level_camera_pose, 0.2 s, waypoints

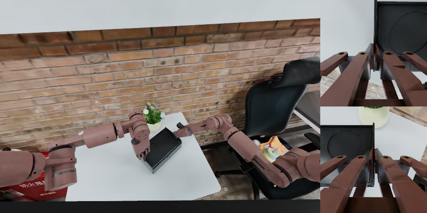R 90 727 512, -39 82 42, 72 -1 69, 4. L -89 730 352, 2 100 -3, 71 1 70, 4. Base. Camera 839, 0 69 72, 100 0 0
R523682378461582542572499569004 L478683338502600497571501570004 B500500500

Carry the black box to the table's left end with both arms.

R523682378460582541571500571000 L479683337501600497570501572000
